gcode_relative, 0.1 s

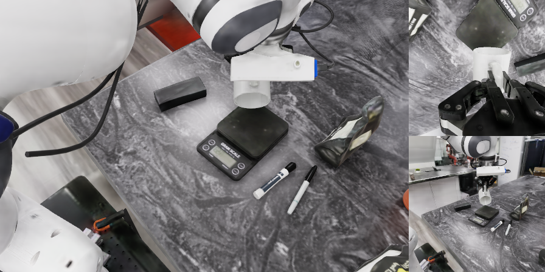R 522 2 173, 19 19 -96, -71 70 0, 18. Camera 45 -351 779, 39 42 -82, 72 -69 0

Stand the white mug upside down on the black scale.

G91 G1 X-4.8 Y-3.2 Z-8.7 A1.8 B-2.0 C0.0 S0.1
